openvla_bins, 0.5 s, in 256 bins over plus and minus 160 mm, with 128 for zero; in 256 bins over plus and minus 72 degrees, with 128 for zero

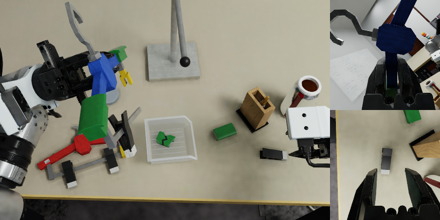R 240 62 627, -48 30 83, -2 -94 33, 37. L -72 -58 422, 87 -19 -45, 34 90 27, 14. Camera 670, 0 -46 -89

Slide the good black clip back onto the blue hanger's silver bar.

132 133 143 122 132 131 119 128 128 128 128 128 128 0
